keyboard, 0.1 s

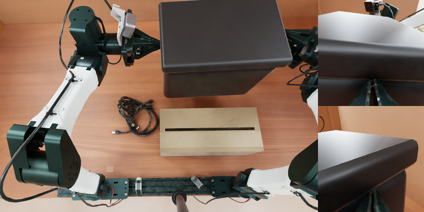R 312 433 351, -81 -5 58, 58 6 81, 0. L -10 436 320, 100 0 -2, -2 -7 -100, 0. Camera 785, -2 95 32, 100 2 0

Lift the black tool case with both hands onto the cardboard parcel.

R> d1 r2 w1 L> r3 w1
